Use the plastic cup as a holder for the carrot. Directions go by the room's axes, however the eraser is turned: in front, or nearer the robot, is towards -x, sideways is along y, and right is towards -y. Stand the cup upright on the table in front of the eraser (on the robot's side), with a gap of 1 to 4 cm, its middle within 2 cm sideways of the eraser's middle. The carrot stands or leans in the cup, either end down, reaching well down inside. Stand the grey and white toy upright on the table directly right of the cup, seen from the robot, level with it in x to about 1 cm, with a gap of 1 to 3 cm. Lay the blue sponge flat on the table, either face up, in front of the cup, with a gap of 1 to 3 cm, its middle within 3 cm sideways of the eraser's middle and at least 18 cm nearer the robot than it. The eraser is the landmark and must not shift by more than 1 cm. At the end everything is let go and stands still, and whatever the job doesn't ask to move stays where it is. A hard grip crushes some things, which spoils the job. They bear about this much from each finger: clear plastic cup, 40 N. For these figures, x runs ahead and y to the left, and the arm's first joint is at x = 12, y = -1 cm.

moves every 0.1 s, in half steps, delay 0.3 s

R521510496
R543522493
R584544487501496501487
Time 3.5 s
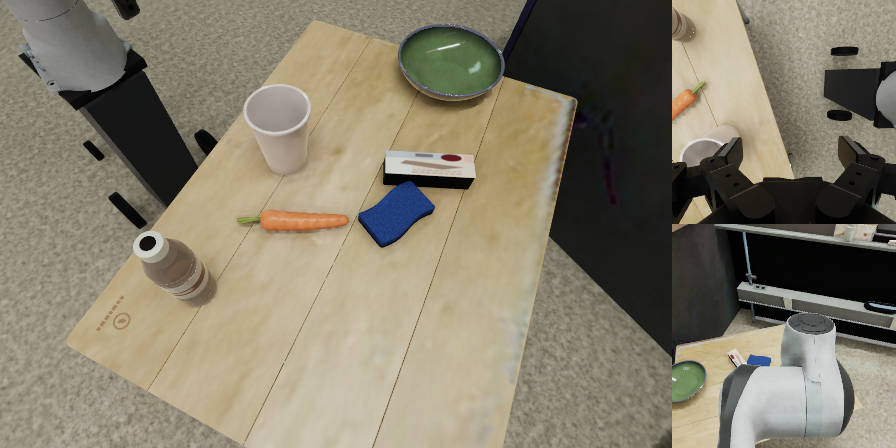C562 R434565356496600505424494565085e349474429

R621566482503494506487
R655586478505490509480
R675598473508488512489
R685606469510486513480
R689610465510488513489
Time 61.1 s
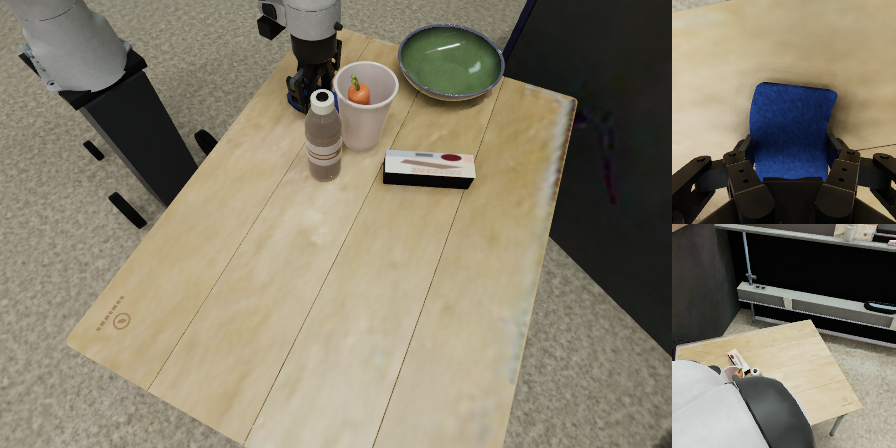C562 R492633386500600500556500583059e422482405

R493496501
R493496501
R494498500
R497498500
hold
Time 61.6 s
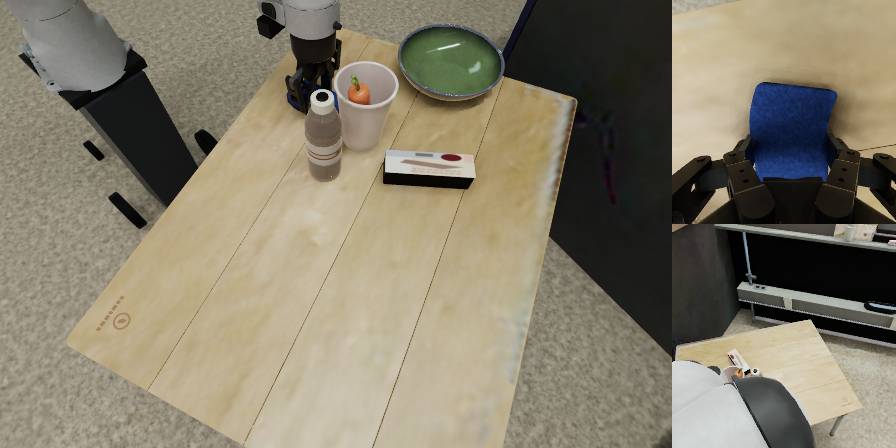C562 R491633387500600500556500583059e422482405

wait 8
R500498500
R497498503
R497498503
R496498501
R496498501
R496498501
R496500501
R496500501
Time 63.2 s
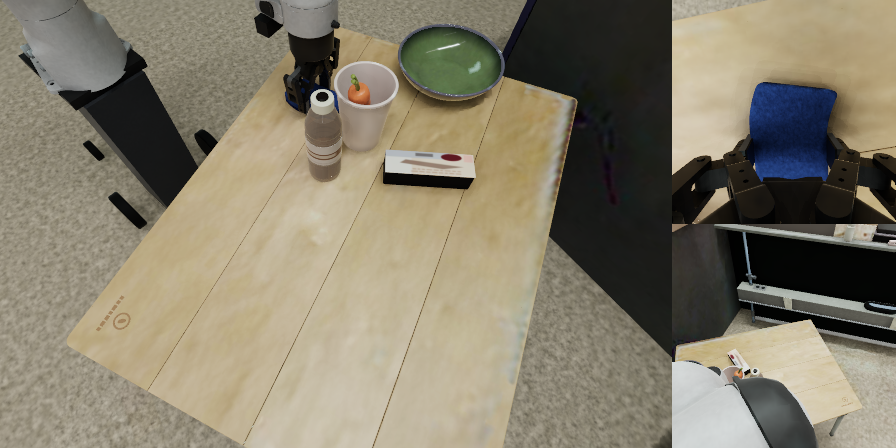C562 R490632387500600500556500583059e421481405

R496500501
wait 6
R499500501
R497500503
hold
hold
hold
hold
hold
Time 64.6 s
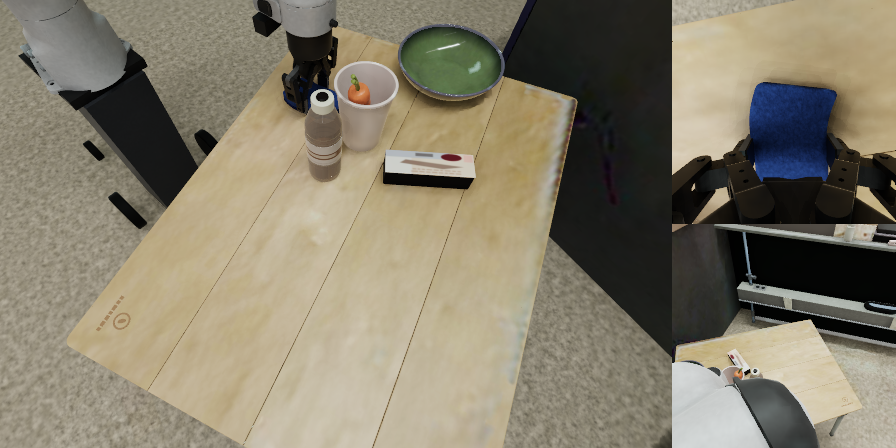C562 R490632387500600500556500583059e421481405

R501500499500502500526
R501500499500500500526
R501500499500500500526
R501500499500500500519
R501500499500500500511
hold
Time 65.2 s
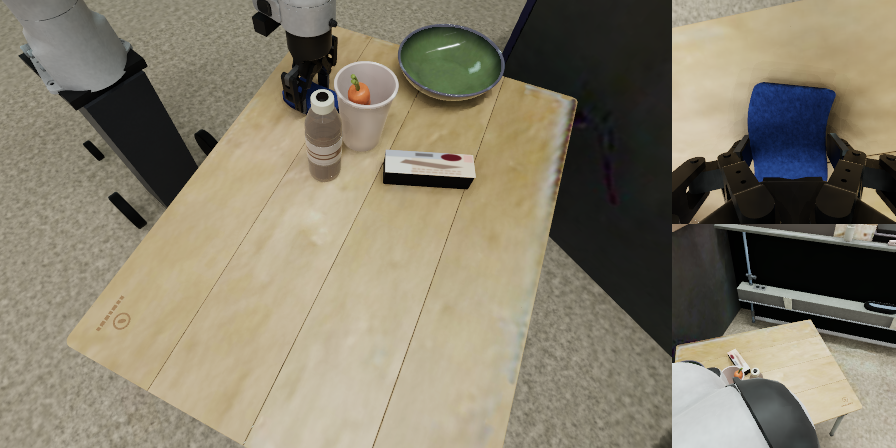C562 R489632387500600500556500583074e420481405

hold
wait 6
R501482501
R501464501
R500436503
R494412505
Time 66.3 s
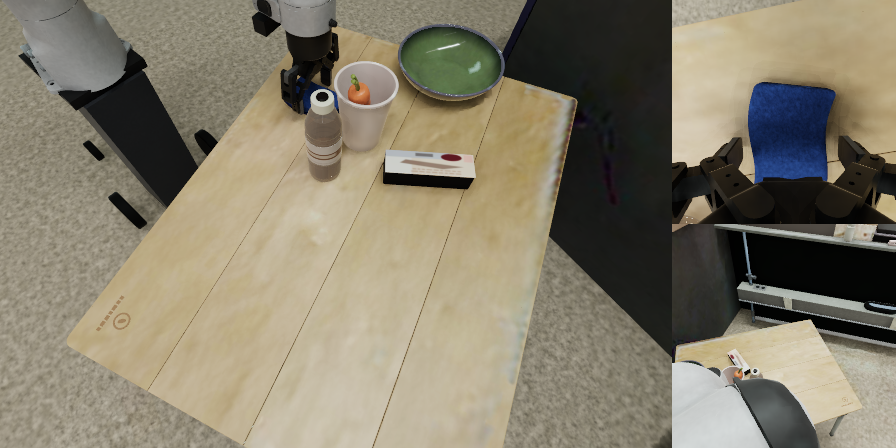C562 R490632387500600500556500583085e419480405

R483386514
R473368520
R464366526
R460370527
R460398524
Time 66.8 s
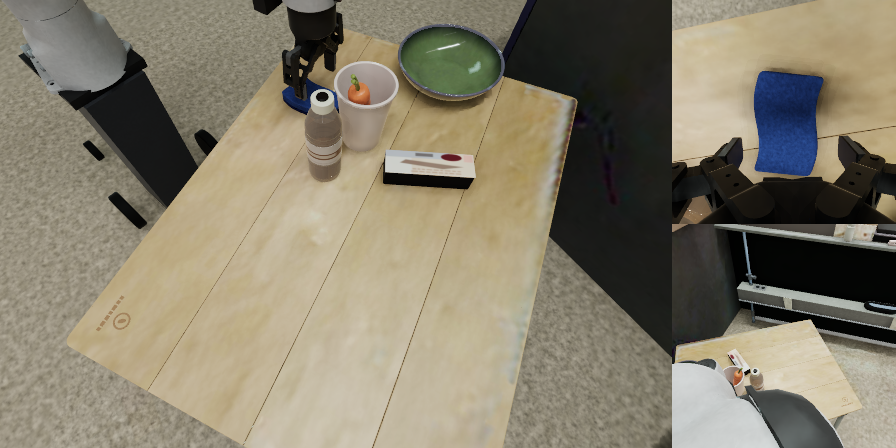C562 R492618387501600499555500583085e410475405

R464426520
R470460515
R476486509
R481500507
R484506507
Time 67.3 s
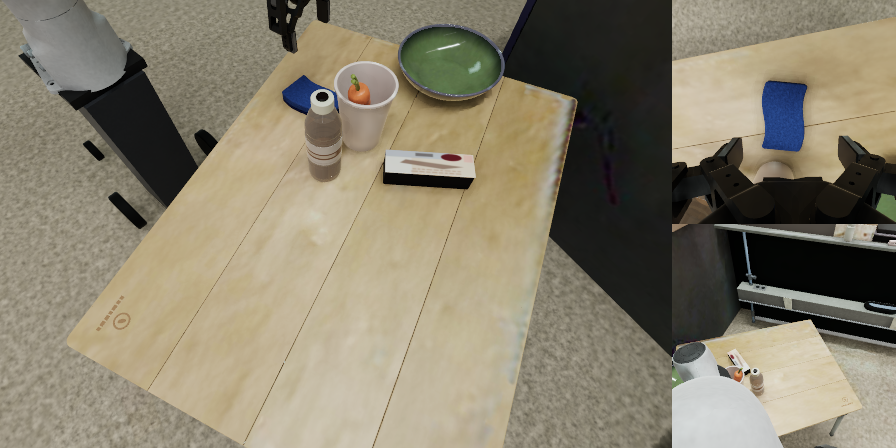C562 R488598390502600500556499583085e393469404

R487504507
R489504505
R493502504
R494500503
hold
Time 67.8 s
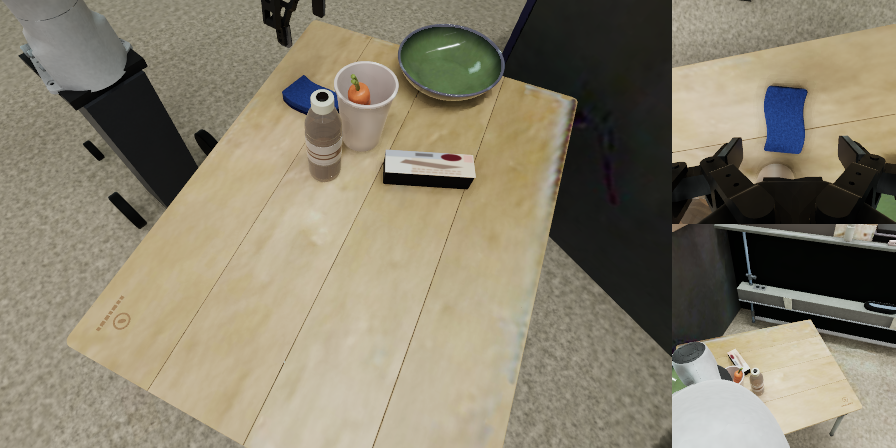C562 R487598390501600500556499583085e390468404

hold
hold
hold
hold
hold
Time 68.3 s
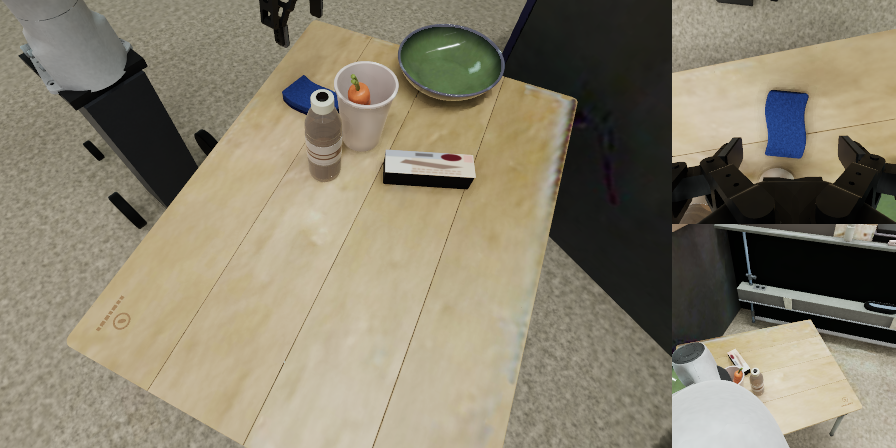C562 R486599391500600500556500583085e390468404

hold
hold
hold
hold
hold
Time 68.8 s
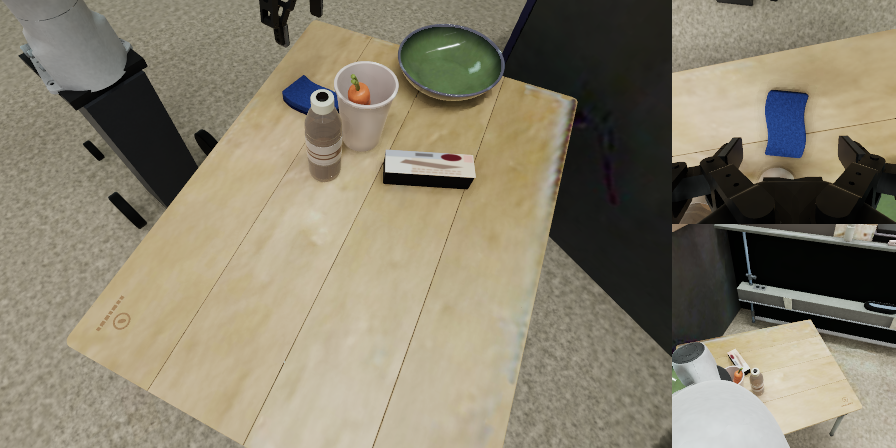C562 R486598391500600500556500583085e390468404

hold
hold
hold
hold
hold
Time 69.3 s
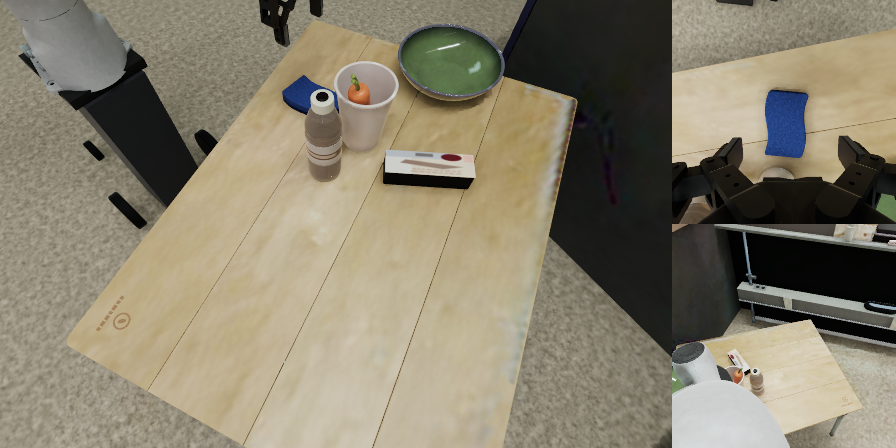C562 R486598391500600500556500583085e390468404

done
